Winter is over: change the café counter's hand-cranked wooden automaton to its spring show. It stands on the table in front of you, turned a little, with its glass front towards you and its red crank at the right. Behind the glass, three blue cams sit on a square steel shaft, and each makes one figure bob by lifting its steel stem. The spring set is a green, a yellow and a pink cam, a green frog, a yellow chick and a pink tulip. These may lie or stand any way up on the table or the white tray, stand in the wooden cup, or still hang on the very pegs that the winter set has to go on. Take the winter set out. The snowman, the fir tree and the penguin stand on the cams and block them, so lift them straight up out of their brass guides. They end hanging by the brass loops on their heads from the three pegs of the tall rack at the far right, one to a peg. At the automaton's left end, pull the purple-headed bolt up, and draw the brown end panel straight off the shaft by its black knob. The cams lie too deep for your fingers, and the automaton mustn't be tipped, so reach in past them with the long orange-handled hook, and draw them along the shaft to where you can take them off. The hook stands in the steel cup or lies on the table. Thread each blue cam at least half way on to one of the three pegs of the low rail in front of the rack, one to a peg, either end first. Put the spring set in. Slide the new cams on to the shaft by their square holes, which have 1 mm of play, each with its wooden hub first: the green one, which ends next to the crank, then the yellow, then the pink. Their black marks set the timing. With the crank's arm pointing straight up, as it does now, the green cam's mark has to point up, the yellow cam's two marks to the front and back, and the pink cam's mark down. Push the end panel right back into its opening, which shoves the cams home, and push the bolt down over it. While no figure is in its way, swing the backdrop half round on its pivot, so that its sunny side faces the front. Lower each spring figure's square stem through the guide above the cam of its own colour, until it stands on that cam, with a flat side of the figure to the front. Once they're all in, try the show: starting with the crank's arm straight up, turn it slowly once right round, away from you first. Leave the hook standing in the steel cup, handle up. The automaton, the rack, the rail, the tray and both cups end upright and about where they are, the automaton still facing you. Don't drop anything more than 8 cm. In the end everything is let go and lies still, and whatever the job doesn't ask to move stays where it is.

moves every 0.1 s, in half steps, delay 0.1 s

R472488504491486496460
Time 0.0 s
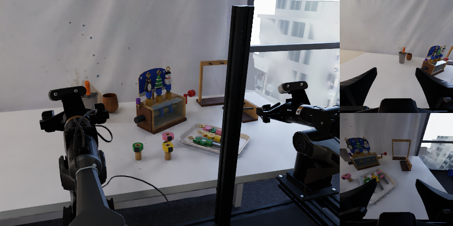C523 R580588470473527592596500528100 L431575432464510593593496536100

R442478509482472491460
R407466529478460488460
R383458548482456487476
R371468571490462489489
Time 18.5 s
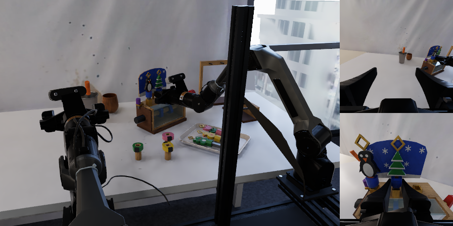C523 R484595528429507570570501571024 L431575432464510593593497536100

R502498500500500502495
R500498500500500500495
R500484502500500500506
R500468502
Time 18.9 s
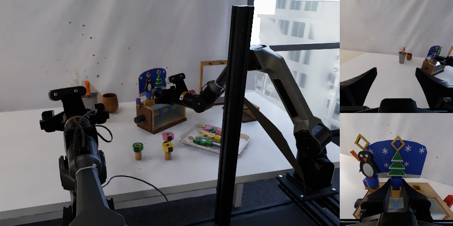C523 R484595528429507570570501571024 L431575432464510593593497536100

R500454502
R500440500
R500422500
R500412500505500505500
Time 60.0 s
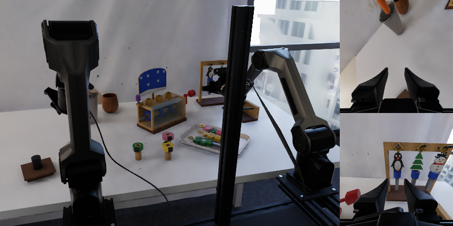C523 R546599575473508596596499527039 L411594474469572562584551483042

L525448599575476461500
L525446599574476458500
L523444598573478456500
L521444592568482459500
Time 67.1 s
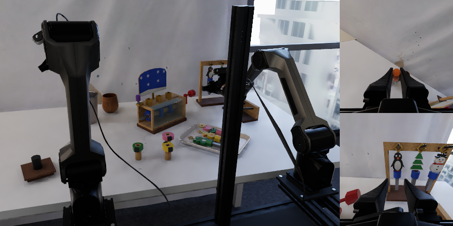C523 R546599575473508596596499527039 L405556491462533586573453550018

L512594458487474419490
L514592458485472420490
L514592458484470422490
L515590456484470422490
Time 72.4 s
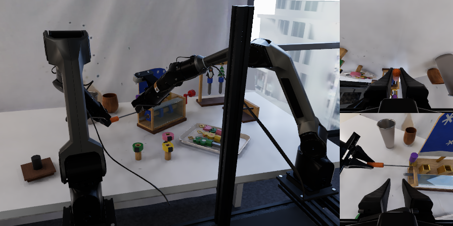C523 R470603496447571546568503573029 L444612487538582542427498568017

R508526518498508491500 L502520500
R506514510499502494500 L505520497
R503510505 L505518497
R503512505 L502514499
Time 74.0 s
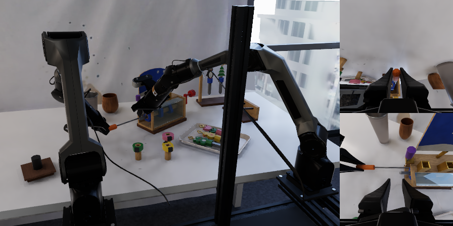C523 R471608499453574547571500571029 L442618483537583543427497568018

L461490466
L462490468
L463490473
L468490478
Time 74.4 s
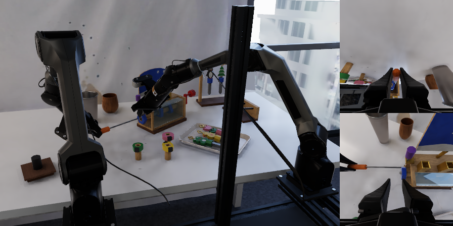C523 R471608499453574547571500571029 L436618478537582543427497568018

L474490481
L479490485
L482492487
L487492493
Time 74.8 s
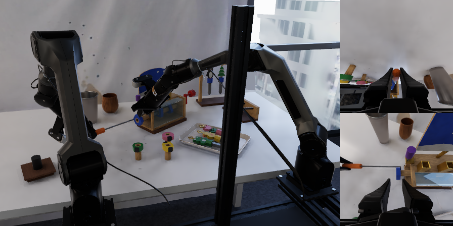C523 R471608499453574547571500571029 L433618475537582543427497568018

L491492496
L493492496
L493492496
L495492497
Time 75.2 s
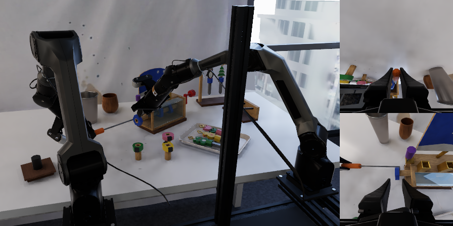C523 R471608499453574547571500571029 L432618475537582543427497568018

L494492499
L498494500
hold
hold
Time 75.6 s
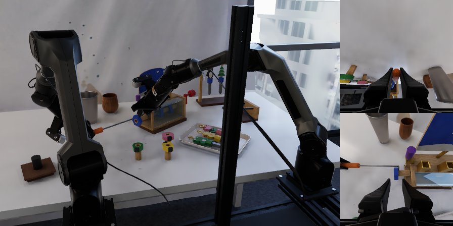C523 R471608499453574547571500571029 L431617474537582543427497568018

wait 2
R492514506502496499500
R484528515505490495500
R479534520505492495500
R479532520504494499500
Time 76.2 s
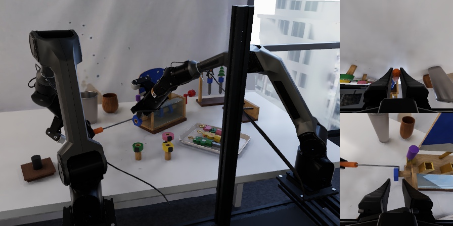C523 R470611501453575547569498572029 L431617474537582543427497568018

R479522518
R480516516
R485506511
R491500504
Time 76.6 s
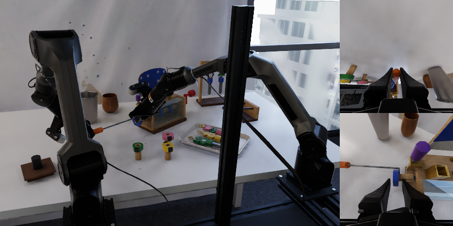C523 R468616503453575547568497573029 L431617474537582543427497568018

R496498501
R496496501
R496496501500500502471
R496496499500500502471
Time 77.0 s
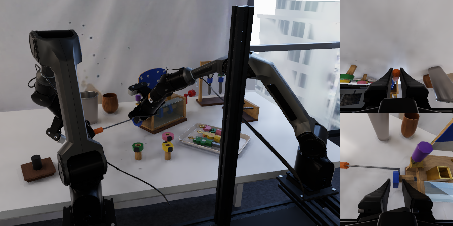C523 R467616504453575547568497573021 L431617474537582543427497568018

R498498500500500502486
R500498502502500500487
R500498502502500500487
R500498502500500500487
R492498492
R483498484
R475498475
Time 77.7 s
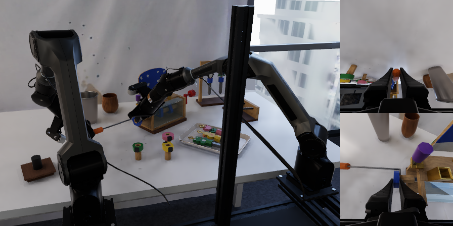C523 R467616504453575547568497573014 L431617474537582543427497568018

R469498468
R464498462
R460498459
R465498465
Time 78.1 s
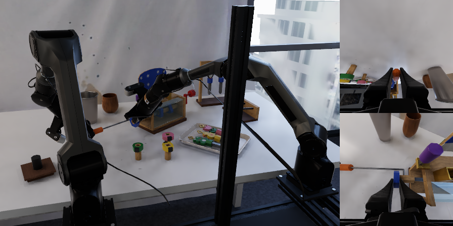C523 R464616501454575547569497572014 L431617474537582543427497568018

R472496471
R477498476
R481496477
R482496479
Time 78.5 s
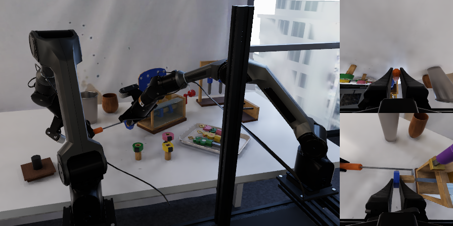C523 R459616497452574547568497573014 L431617475537582543427497568017

R486498482
R488500483
R493502486
R497502489
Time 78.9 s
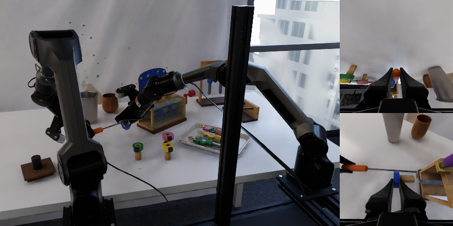C523 R457616495451574547568498574014 L431617474537582543427497568017

R500500492
R502500492
R502502492
R502500492
R501500494
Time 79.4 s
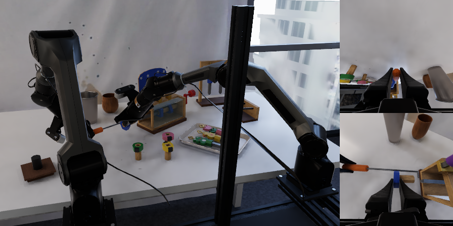C523 R456616494452574547568497574014 L431617474537582543427497568017

R501500496
hold
hold
hold
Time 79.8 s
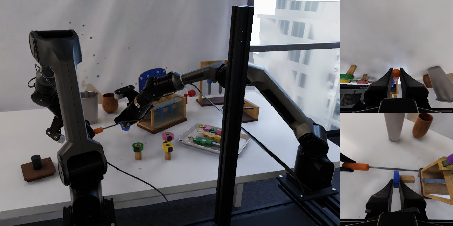C523 R457616494453575547568497574014 L431617474537582543427497568018

R514482487
R527466476
R563472460494496492490 L499492504
R590478450489492487490 L500484508
R617496467483490486490 L501476513
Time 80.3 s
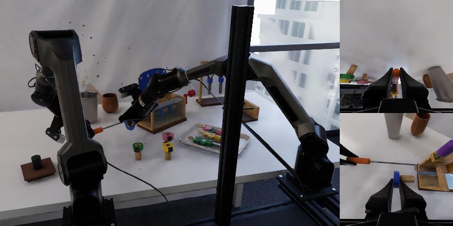C523 R464614489455577545567495574014 L431616475537582543427497568018

R630508489478492488490 L503470515
R626508539480500499490 L509470515
R615502576482506506490 L514472512
R603494601488514514490 L514478510
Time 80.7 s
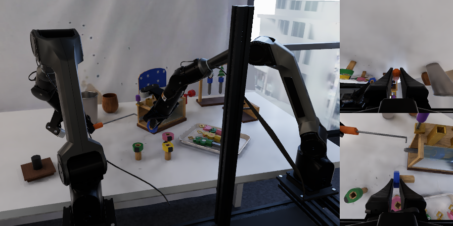C523 R485615488460585535565499576014 L431612477537582543427497568018

R597490610494518515490 L513482507
R599488609501522515490 L507490506
R601486607503524513490 L503494505
R609486603503526513490 L501496502
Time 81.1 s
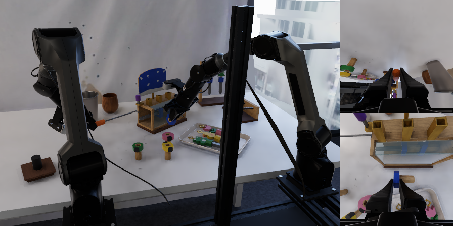C523 R502614506459584535572507569014 L433610477537582543427497568018

R614488600503528511490 L501496502
R619490593504530509490 L501496502
R625492588504530507490 L501496502
R625492588507532506490
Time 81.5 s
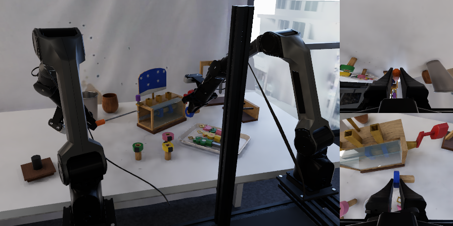C523 R521614522461582541582510556014 L433610478537582543427497568018

R624494592507532506490
R604494604511530507490
R585496615513526507490
R549500619515520506490
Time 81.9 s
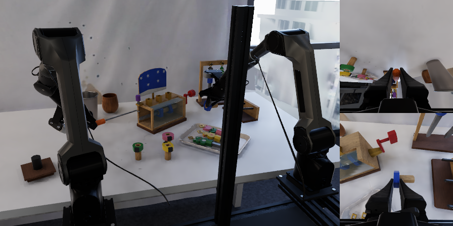C523 R540613538467580550590511542014 L433609478537582543427497568018

R525500617515514506490
R522502588511508505490
R530502561507504504490
R535504535
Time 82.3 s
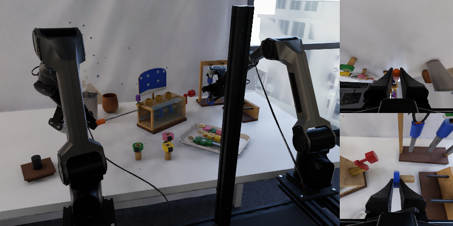C523 R545613555468575558592511537014 L433609478537582543427497568018

R532506522
R519506513
R511506507
R507504506
